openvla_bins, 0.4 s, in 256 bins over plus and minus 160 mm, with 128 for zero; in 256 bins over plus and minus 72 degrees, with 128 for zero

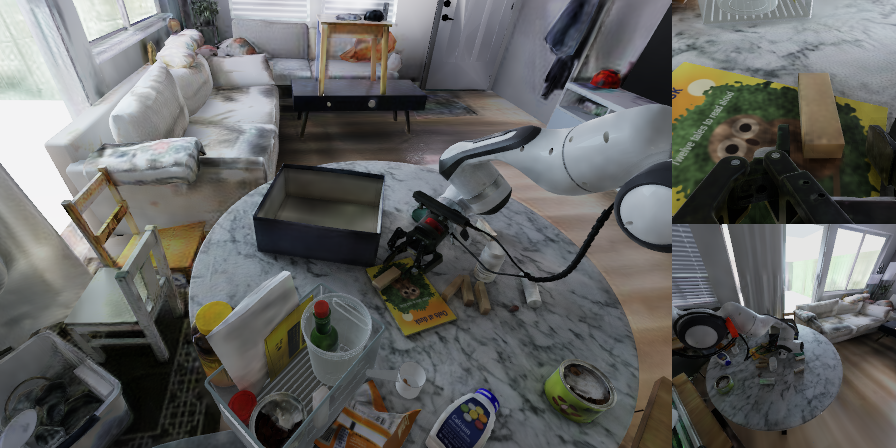R 143 109 780, -70 67 -23, -66 -49 57, 55. Camera 591, 5 -78 -63

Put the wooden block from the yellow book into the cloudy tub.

128 128 128 128 128 128 158
